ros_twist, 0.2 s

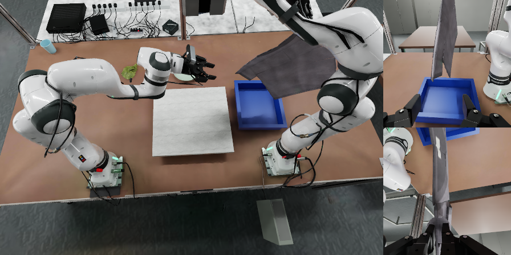R 306 -450 668, -17 -66 -74, 97 -25 1, 12. L 314 -118 415, -1 -93 -37, -100 1 -1, 64. Camera -286 29 1193, 38 -2 -93, -7 -100 0

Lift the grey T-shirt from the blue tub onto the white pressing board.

right_twist: {linear: {x: 0.000, y: 0.000, z: 0.000}, angular: {x: 0.01, y: -0.02, z: -0.01}}
right_gripper: {position: 0.000}
left_twist: {linear: {x: 0.000, y: 0.000, z: 0.000}, angular: {x: 0.00, y: 0.00, z: 0.00}}
left_gripper: {position: 0.064}
